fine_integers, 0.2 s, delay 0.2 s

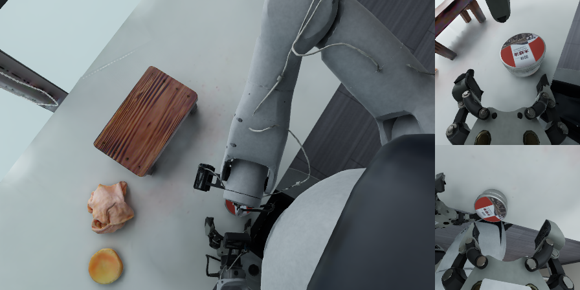R 199 -47 106, -3 -1 -100, 30 -95 0, 120. L 173 59 34, 52 -77 -37, -85 -45 -26, 120. Camera 249 3 917, 8 -13 -99, -85 -53 0
19887,-4688,10556,31023,4838,-480,12044,17328,5899,3425,18823,-13698,14775,11962

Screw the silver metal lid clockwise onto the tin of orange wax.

16774,-91,8626,30941,5232,-112,12060,17327,6110,3256,18880,-13469,15078,12060
